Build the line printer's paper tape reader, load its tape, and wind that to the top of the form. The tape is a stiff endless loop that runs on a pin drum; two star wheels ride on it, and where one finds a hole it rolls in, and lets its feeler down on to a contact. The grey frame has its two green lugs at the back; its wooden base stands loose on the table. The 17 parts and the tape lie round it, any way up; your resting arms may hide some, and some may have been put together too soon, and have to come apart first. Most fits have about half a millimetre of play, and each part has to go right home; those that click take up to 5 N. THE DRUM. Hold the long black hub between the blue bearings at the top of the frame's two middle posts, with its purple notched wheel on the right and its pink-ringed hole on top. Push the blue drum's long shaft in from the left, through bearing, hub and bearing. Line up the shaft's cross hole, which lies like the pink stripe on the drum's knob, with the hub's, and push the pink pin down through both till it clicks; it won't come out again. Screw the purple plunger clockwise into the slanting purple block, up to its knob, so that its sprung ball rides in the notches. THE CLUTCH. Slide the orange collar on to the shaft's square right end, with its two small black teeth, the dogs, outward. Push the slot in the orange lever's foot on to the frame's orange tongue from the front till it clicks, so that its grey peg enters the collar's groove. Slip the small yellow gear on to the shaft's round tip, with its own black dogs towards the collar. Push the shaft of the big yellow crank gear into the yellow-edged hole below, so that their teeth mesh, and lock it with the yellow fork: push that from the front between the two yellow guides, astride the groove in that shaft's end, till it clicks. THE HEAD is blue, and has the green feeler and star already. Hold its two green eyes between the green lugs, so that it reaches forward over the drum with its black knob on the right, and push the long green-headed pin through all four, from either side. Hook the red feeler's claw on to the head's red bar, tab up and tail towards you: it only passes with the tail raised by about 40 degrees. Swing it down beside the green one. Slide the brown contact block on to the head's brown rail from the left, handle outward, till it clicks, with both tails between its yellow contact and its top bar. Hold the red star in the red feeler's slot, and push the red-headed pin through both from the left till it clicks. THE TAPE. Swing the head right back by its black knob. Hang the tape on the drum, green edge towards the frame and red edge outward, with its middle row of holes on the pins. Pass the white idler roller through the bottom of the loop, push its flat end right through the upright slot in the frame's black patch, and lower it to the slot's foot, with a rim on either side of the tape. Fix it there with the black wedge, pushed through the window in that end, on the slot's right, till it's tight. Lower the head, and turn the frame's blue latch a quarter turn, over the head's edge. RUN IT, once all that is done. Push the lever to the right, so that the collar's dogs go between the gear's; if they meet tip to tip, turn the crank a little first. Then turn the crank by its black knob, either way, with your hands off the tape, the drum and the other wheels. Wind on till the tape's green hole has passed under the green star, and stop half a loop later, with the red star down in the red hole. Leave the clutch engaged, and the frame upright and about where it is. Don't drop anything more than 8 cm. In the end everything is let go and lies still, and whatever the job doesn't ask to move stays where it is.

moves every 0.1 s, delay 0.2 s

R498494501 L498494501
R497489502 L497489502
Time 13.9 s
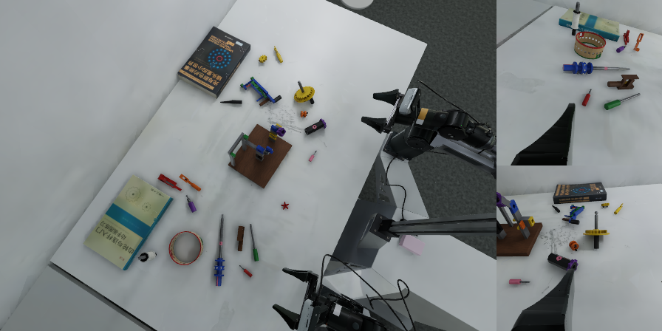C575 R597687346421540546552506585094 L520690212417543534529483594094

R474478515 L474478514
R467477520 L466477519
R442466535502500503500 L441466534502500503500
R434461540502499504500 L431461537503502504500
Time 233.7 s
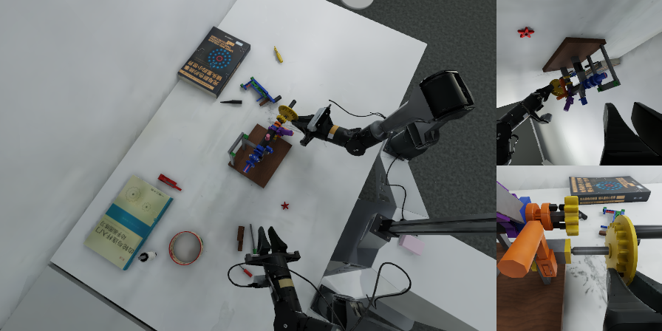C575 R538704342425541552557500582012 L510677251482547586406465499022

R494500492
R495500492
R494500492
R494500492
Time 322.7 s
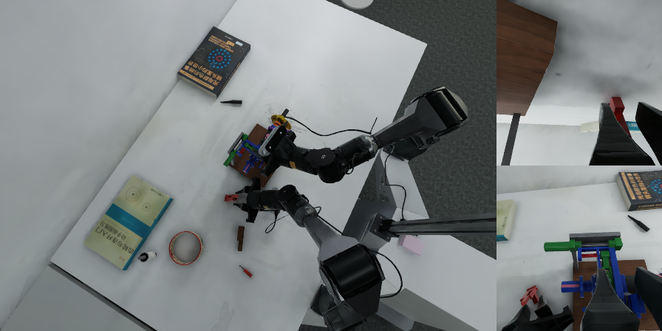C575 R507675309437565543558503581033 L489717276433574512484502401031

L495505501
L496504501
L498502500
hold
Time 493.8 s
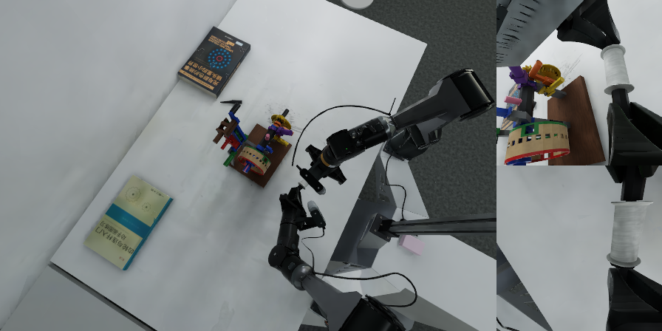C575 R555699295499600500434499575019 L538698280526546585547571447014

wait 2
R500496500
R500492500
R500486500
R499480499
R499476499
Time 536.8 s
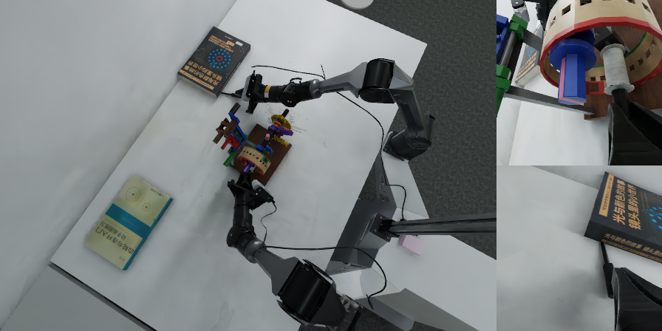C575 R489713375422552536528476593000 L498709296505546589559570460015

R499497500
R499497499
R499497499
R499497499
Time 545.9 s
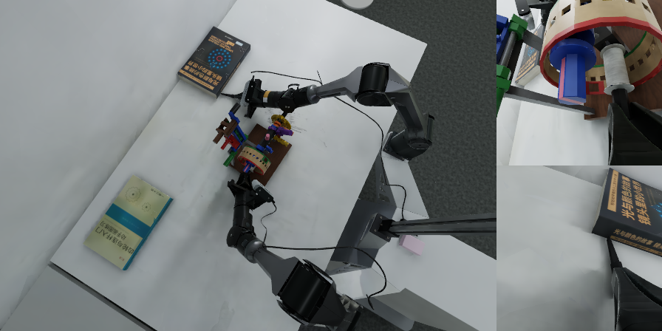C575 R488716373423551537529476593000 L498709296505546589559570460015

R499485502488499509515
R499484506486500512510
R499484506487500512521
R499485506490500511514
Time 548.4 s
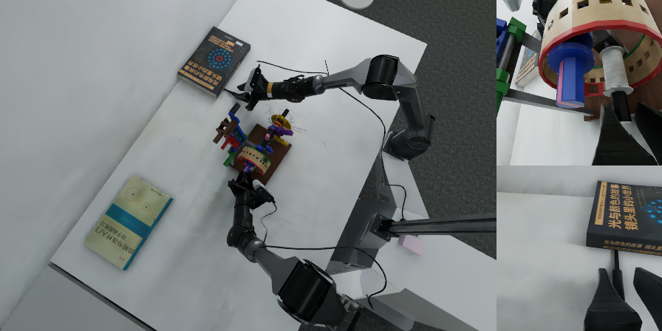C575 R490708375421554529538508592031 L499709295505546589558571460029

R512505498469510487500 L498488476
R512507496468507488500 L498488475
R511508495468504490495 L499492482
R511510494469502491495 L499496489
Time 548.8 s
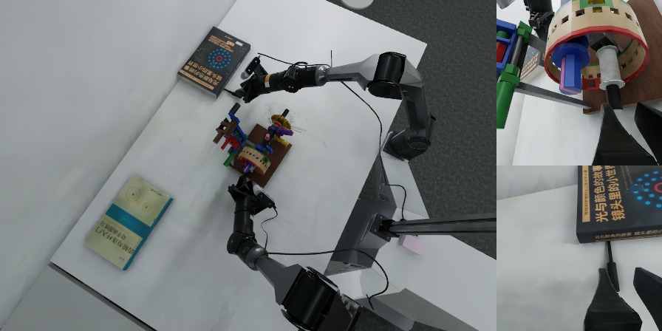C575 R492706376431570519551529581030 L498705289505546589557571460029

R510514493471501492495 L500498495
R510518492472499493500 L500499496
R508518491477498494500 L500499496
R506516491480497496500 L500499496
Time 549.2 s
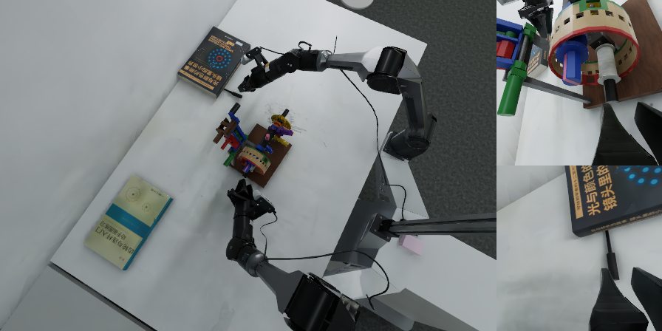C575 R494706377435576502556546569025 L498705288505546589557572460029

R504513491487497497500 L500499497
R503511491492497498500 L500499498
R502509491496498498500
R501509492497498498500
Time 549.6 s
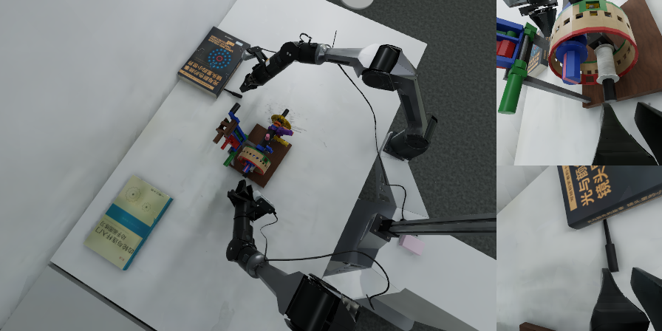C575 R496708376436576491557555562025 L498705287505546589558571460029

R502509492497498498500
R502509492497498498500
R501508493497498498500
R501507495498498498500
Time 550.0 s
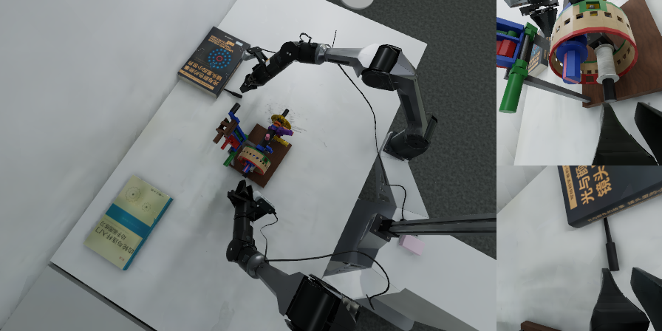C575 R496708376436577490557555561025 L498705287505546589558571460029

R501504497
hold
hold
hold
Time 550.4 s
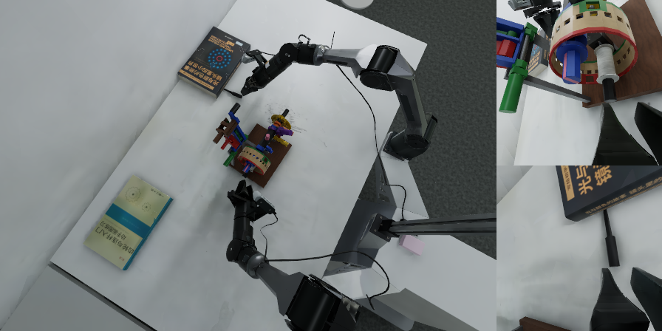C575 R496710375438578487557555561025 L498705287505546589558571460029

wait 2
R496504501502499503500
R493509501503498504500
R492511502503498505500
R493514503502500503500
R494513502
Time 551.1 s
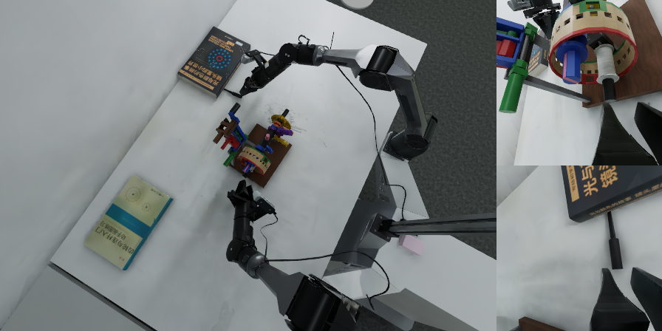C575 R494712375435575487552556564025 L498704287505546589558571460029

R495511502501501502500
R494509502
R494505502
R494505501
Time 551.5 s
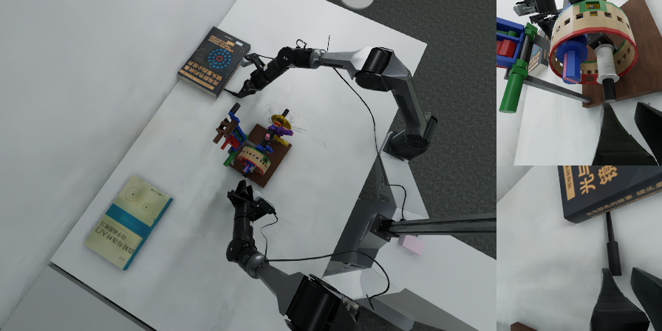C575 R493715375434574487552557564025 L498704287505546589558571460029

R493505501
R494504501
R496503501
R498501501501501500474
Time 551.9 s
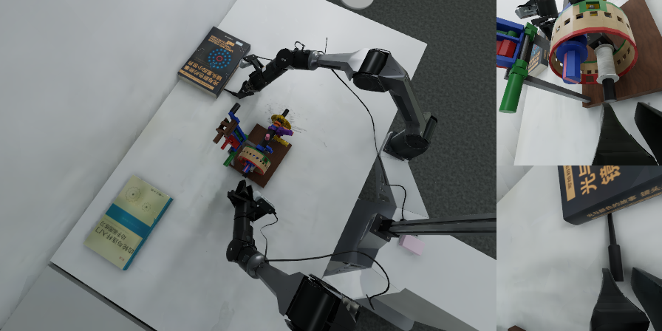C575 R492717375434574487551557565025 L498704287505546589558571460029

R498500502501501501474
R498501502501501501488
R498501502501501500488
R499501502501501500488
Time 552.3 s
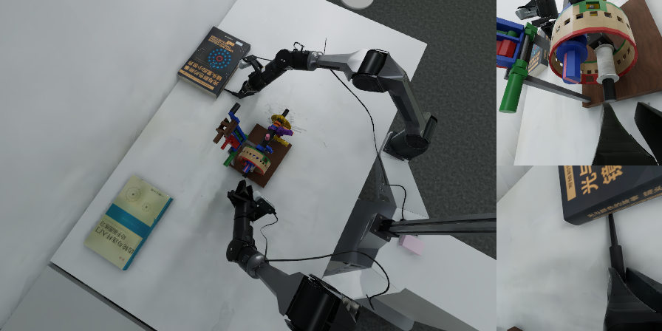C575 R492717375434574487551557565012 L498704287505546589558571460029

R499500501
hold
hold
hold
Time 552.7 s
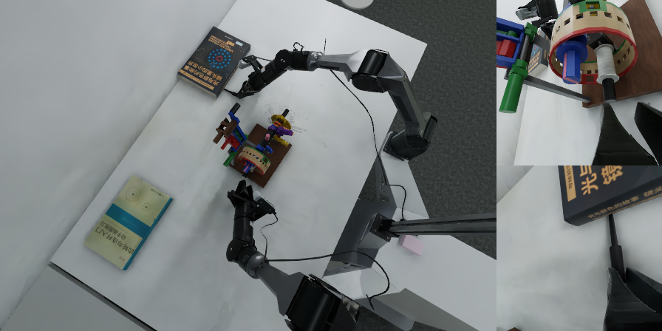C575 R491717375434574487551557564012 L498704287505546589558571460029

hold
hold
hold
hold
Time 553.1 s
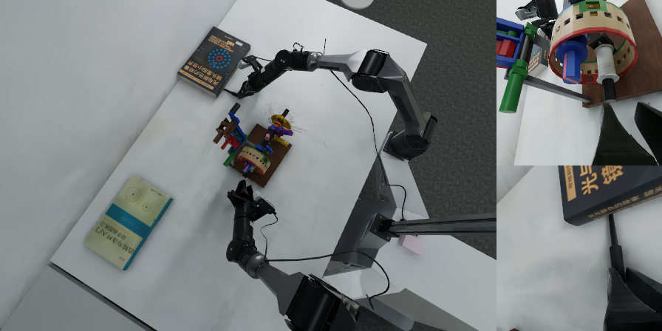C575 R491717375434574488551557564012 L498704287505546589558571460029

R503494499 L492497498501495500500
R507487496 L485494496503491499500
R512482495 L473489491504484499500
R517478494501500500490 L463485488506479498500
R527476495504499498490 L453481479507472497505
R536477498507499496490 L445479473507466496505
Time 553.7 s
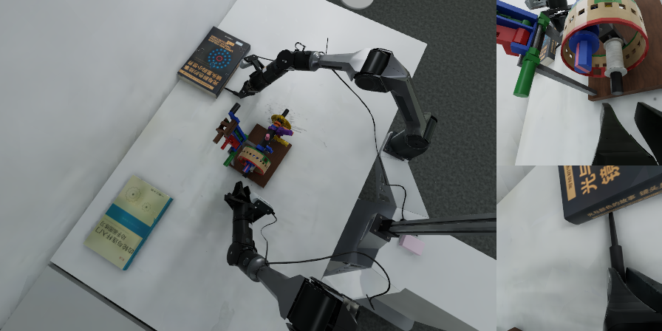C575 R495713374434574490553555564012 L491701284492541591565571474030

R551481501513498493490 L441479463508461495505
R562485502518498491490 L440479456509458493500
R567490499521497490490 L446481449510457491500
R567493496521496489490 L453483446511457490500
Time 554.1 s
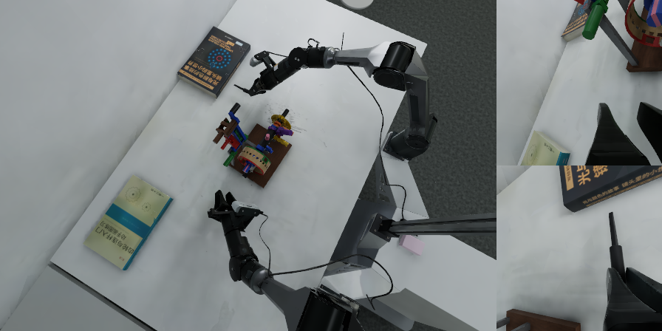C575 R510707373440580501556541572012 L474694273457534584573567510035

R557495491518496490490 L465488446512459488500
R549497486514496492490 L474492447513460486500
R544498480512495493490 L487498453513464485500
R543499478511495493490 L497502460513467484500
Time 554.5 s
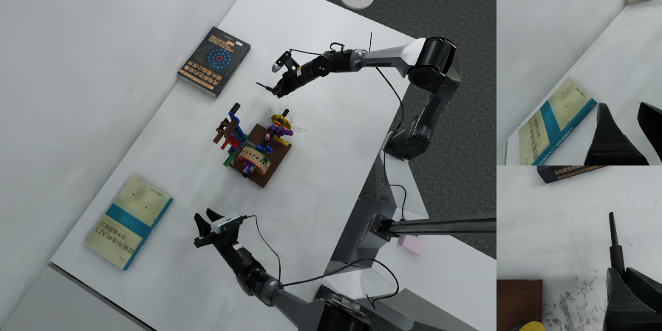C575 R527706372447584515556521580012 L464689259431532565569556546036

R546499469510493494490 L505505470511474485500
R550499461510492494490 L510507478509479486500
R551499449508490495490 L510508485507485489500
R550499441506489496490 L509508490505489491500
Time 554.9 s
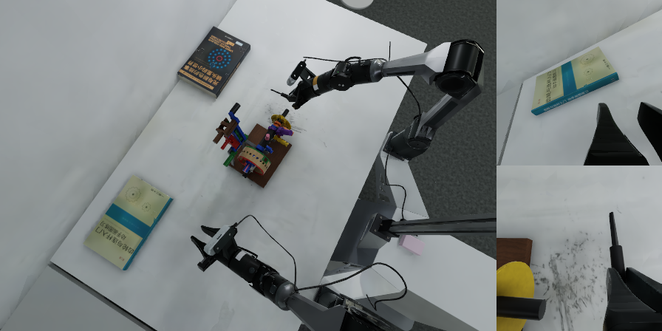C575 R541706362451585521550507586012 L464689247418537544556538573036

R542499434504487498490 L506506495502494495500
R535500431503486499490 L504503498501498497500
R524501434502486499490 L502502501
R517502440501488498490 L501502501
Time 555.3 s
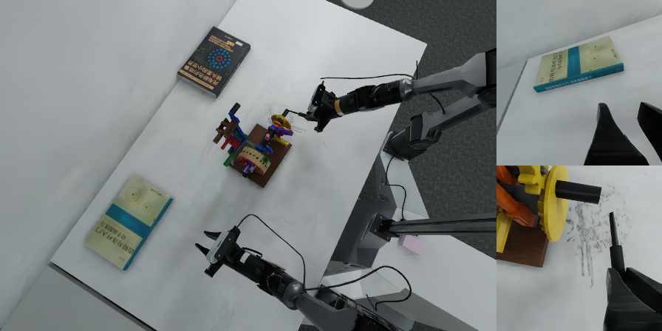C575 R554704337448584517533501594012 L466690245416540538551531580036

R508503442501489498490 L501502501
R502503441502490497490 L501502501
R490503438502493498490 L501501501
R480504438503497498490
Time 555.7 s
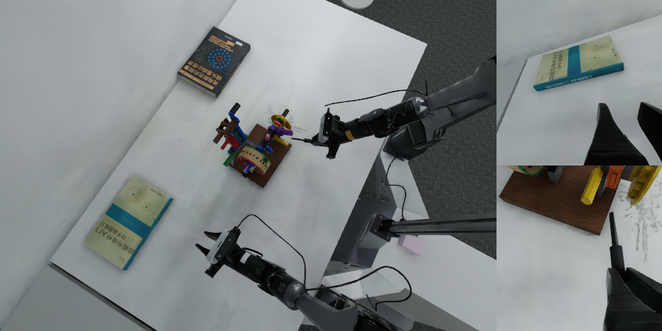C575 R554704314446584507516503599012 L466691244417541538551530580036

R469504441503504498490
R463504445503509498490
R457504452503517498490
R455504457503523497490
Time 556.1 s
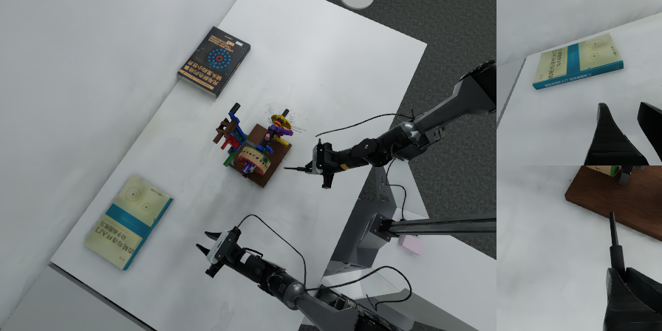C575 R542704290445583505515503599012 L466691244417541538552530580036

R456507468502528497490
R459510476502530496490
R467515488502528496490
R474519495503524496490
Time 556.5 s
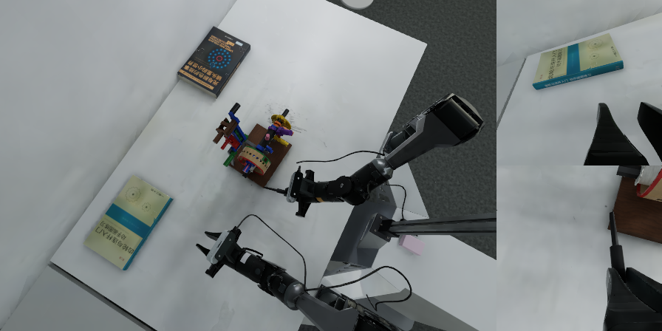C575 R526706276447583516536504593012 L466691244417541538552530580036

R484518502503519496490
R490515504503515496490
R498509507503510496490
R503505509503507497490
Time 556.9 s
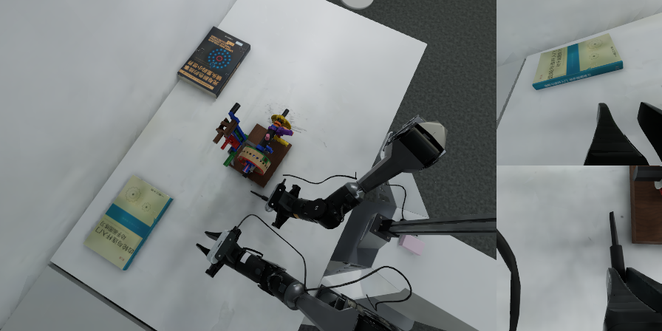C575 R516711272452584526553504584012 L466691245417541538552530580036

R505503510503505497490
R506502510503504497490
R506502510503504497490
R506502510503504497490
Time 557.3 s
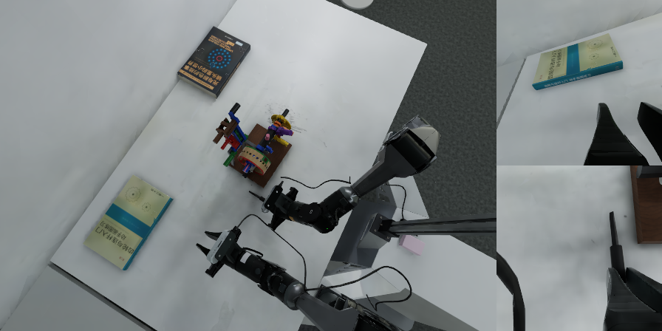C575 R516712272454584528556503583012 L466691245417541538552530580036

R505501508502503498490
R503501506
R501501503
R501501502
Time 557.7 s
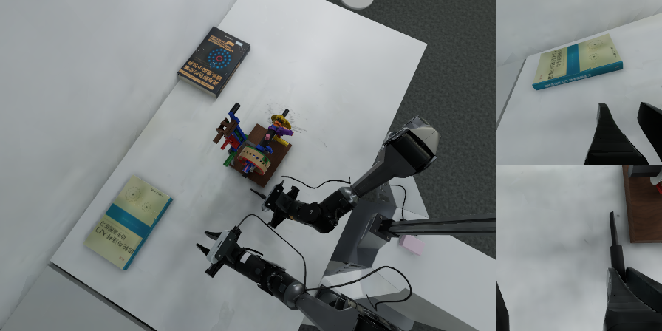C575 R517712274456584531558501582012 L466691245417541538552530580036

hold
hold
hold
hold
hold
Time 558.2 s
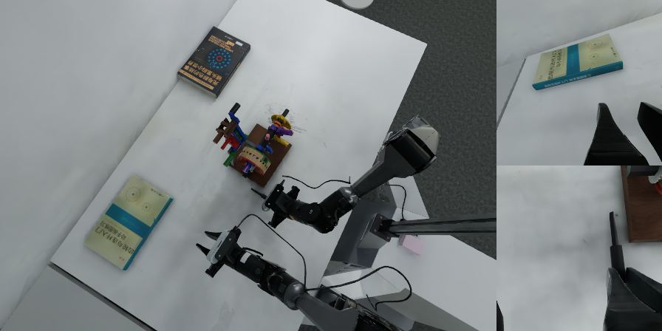C575 R517713274456584531558500581012 L466691245417541538552530580036

hold
R500502499504499497490
R499505499507499495490
R499508500509498494490
R500509500509498494490
R500508498508497494490
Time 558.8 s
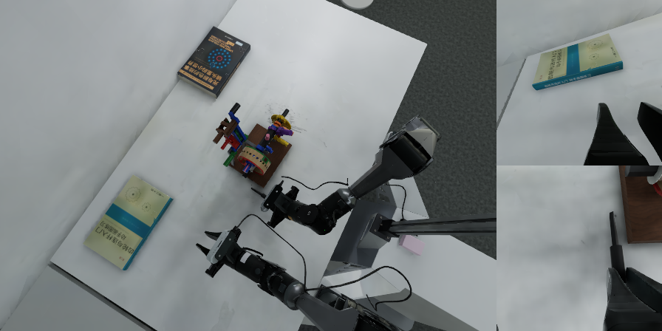C575 R517714275460584537559493581012 L466691245417541538552530580036

R500506497505498496490
R500505497502498498490
R500504497
R500504497
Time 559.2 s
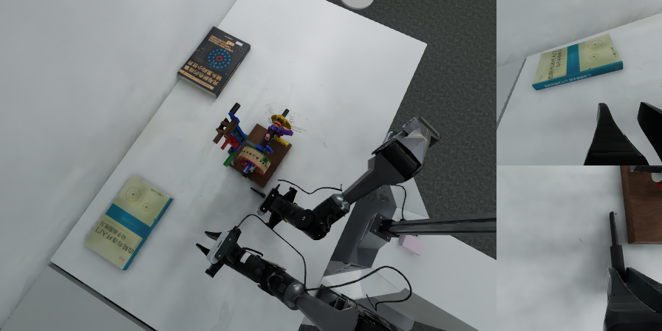C575 R517716275463584540558487581012 L466691245417541538552530580036

R500504496
R500503497
R500503496
R500503496
R500503496
R499502497
R499501497
hold
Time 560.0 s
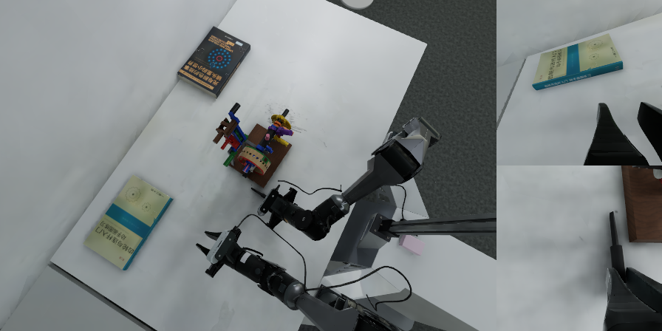C575 R517717275463584540557486581012 L466691245417541538552530580036

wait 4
R499501500
R500503500
R500503500
R501503501
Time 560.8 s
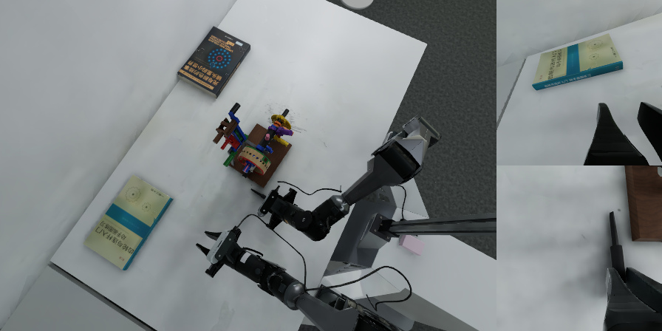C575 R517717274463584540556486581012 L466691245417541538552530580036

R501502502501500500516
R501502502501500499516
R501502502501500499513
R501501502
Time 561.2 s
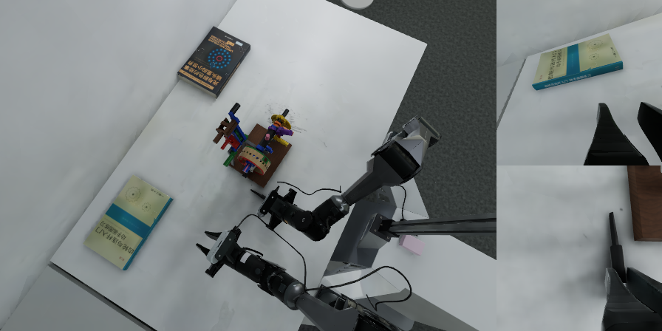C575 R517718274463584539556487582026 L466691245417541538552530580036

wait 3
R502495499500500501500
R504491496499499502500
R507483494497496502500
R508475492496493503500
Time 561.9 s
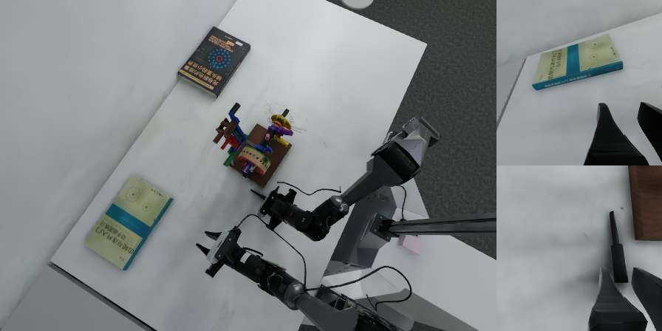C575 R518718274463584540555485582027 L466691245417541538552530580036

R509470497495487503500
R512471501495482502500
R520475511497476501500 L505502507501499499500
R525478518497472501500 L511503514502499498500
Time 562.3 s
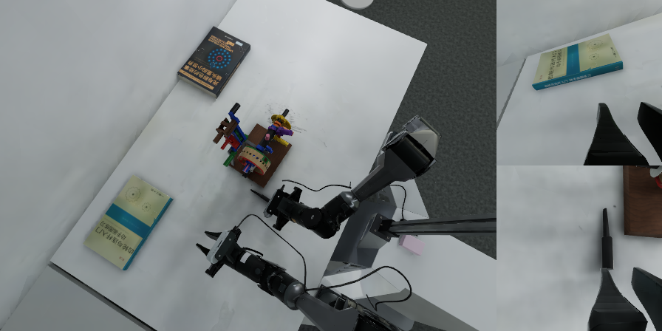C575 R523711274458585531543489589027 L466691245417541538552530580036

R533482530497470501507 L520506522503498495500
R537484539496470502507 L526509525503497493500
R538488546495473504508 L537515528503496489500
R537490549494476506505 L544519530503496487500
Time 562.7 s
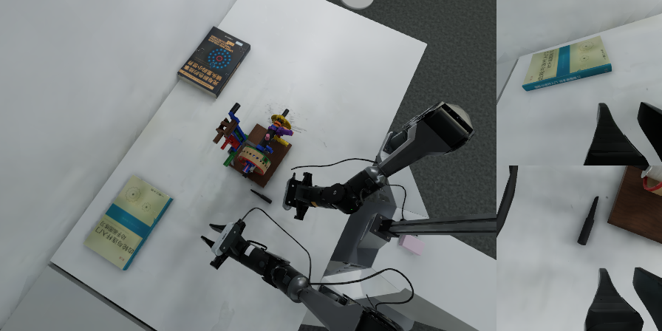C575 R536706285453587514513491599034 L473692254419543540553525581036

R534493553494481509507 L553524528502497484500
R531494555494484511505 L559527526501497483500
R524496559494490513506 L564529521499498481500
R517495561494495515500 L567530517498499481500
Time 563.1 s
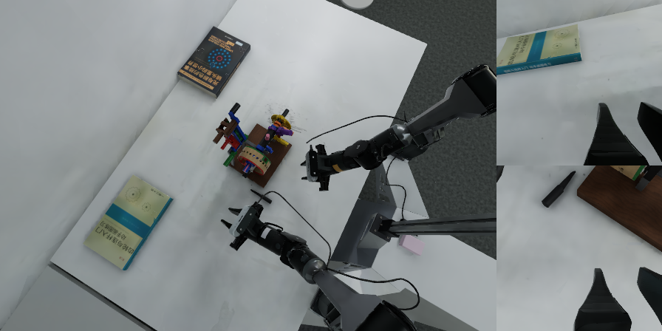C575 R548706301447585500495497600042 L488697264425552540555515582036

R505495558495498517506 L564529511497499482500
R495495554496497519500 L560526507497500483500
R486494543498495520500 L552523503497500485500
R483495536499495519500 L545521500496501487500
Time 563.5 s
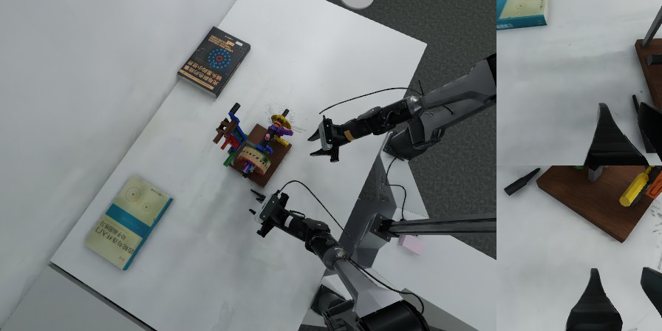C575 R552706325433574494493501600049 L511705271438567540556504582036

R485496526500496515500 L532519500497501491500
R489496520500497512500 L522517499497501493500
R493497511500499508500 L512513498497500496500
R496497505499499505500 L506512496497499497500
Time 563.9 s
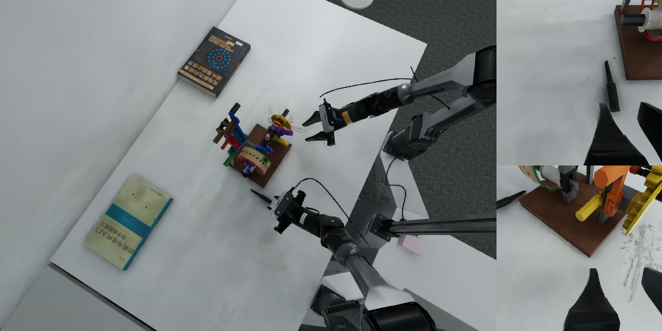C575 R548705333423564491488499599049 L521709272444573540558500581036

R498498501 L503509496498499498500
L501507496
L501507496
L501507497
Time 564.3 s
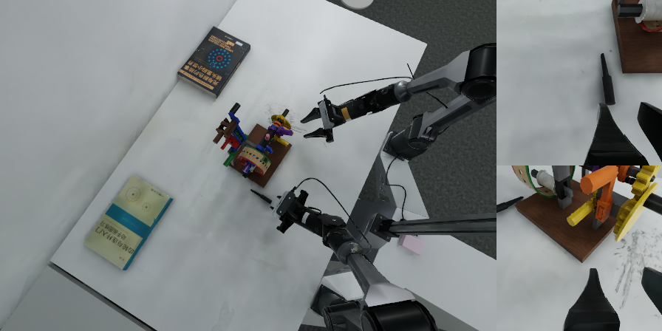C575 R547705334422562491488499599049 L522710272445574539557499582036

L501506497
L501504497
L501503498
L500502498
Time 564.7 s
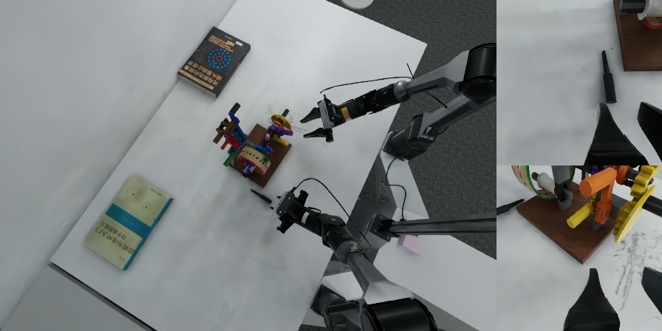C575 R547705334421561490488500599049 L523711272446575538557500582036

hold
hold
hold
hold
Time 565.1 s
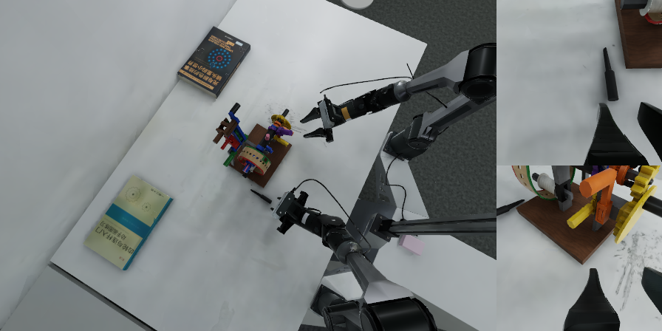C575 R547705334421561490487500599049 L523711271446575538558500582036

L495504505497499501500
L491507509495499502500
L490506509495499503500
L489506507497499502500
L489505505
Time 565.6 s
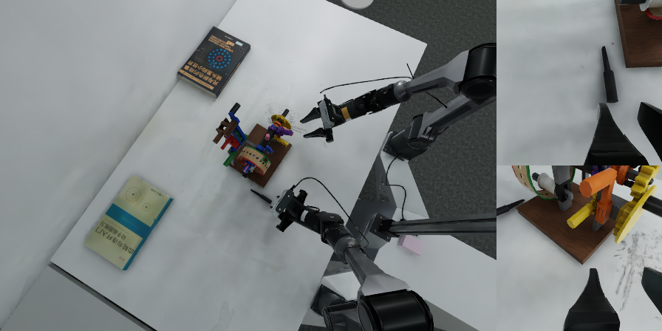C575 R547705334421561490487500599049 L522714273446576536559504581036

L489504505
L490503507
L492501507
L493502506
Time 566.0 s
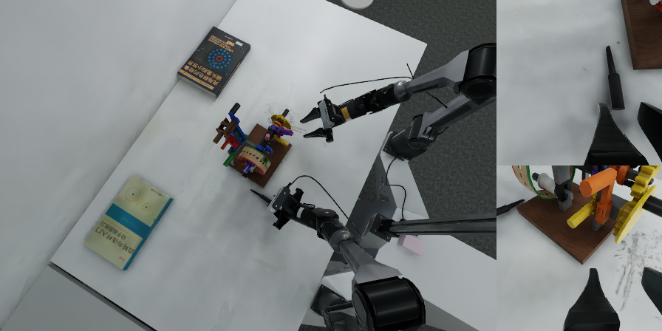C575 R547705334421561490487500599049 L519717274445577533558506581036

L493502506
L493503506
L495501506
L497499505
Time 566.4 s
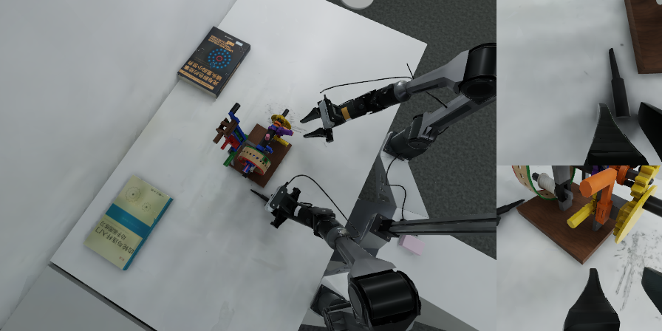C575 R547705334421561490487500599049 L518719275444576533558507581036

L498497504501499501465
L498497504501499501465
L498497504501499501479
L497497502501499501489
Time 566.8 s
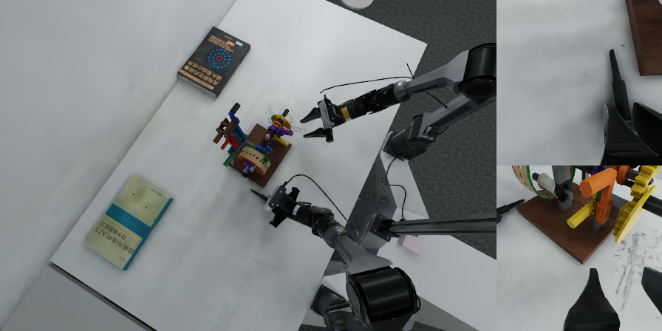C575 R547705334421561490487500599049 L517719276444576533558506581012

L497498500501499501489
L498499499500499501489
hold
hold
